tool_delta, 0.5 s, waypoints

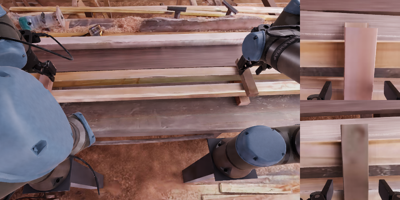R 437 635 463, 1 100 -1, 100 -1 3, 70. L -413 636 410, 0 100 -1, 100 0 10, 78. Camera 757, 2 89 46, 100 -3 0

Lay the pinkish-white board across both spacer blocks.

R548483457501500567518 L549487458500500433510
